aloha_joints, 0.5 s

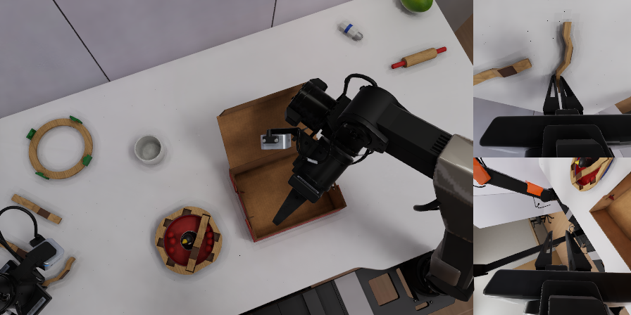R joints 30 114 -103 74 61 3, 212 -41 193, -42 77 -48, 22 -43 -88, 23. L joints 21 108 -66 46 -2 82, 267 428 15, -1 -1 -100, -87 -49 1, 6. Camera 171 51 843, 24 -9 -97, -36 -93 0
[0.363, 1.889, -1.157, 0.797, -0.040, 1.437, 0.06, 0.523, 1.991, -1.806, 1.296, 1.059, 0.058, 0.24]

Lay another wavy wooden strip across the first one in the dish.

[0.218, 1.731, -1.154, 0.973, -0.195, 1.344, 0.00, 0.718, 1.967, -1.912, 1.214, 0.727, -0.271, 0.25]
